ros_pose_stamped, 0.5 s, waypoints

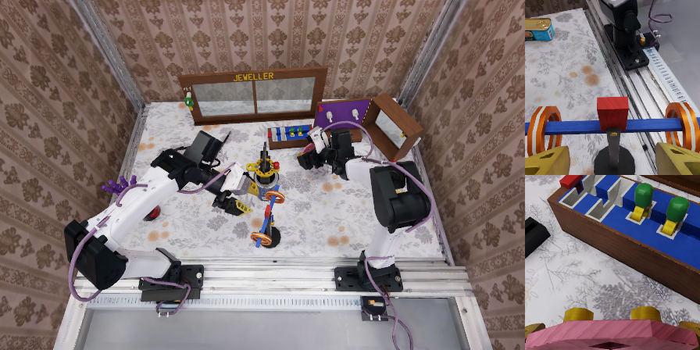R 431 -145 81, 61 53 -59, 63 -77 -4, 72. L 150 40 258, -27 -83 -50, -95 30 1, 46. Camera -172 -22 947, 50 4 -86, 2 -100 -4
right_pose: {position: {x: 0.4312, y: -0.1454, z: 0.0815}, orientation: {x: -0.843, y: -0.292, z: -0.418, w: 0.169}}
right_gripper: {position: 0.0715}
left_pose: {position: {x: 0.1499, y: 0.0402, z: 0.2580}, orientation: {x: 0.512, y: -0.697, z: 0.294, w: 0.407}}
left_gripper: {position: 0.0462}

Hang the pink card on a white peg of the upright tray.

right_pose: {position: {x: 0.4454, y: -0.2166, z: 0.1192}, orientation: {x: -0.856, y: -0.091, z: -0.507, w: 0.051}}
right_gripper: {position: 0.0313}
left_pose: {position: {x: 0.1500, y: 0.0402, z: 0.2580}, orientation: {x: 0.512, y: -0.697, z: 0.294, w: 0.407}}
left_gripper: {position: 0.0464}
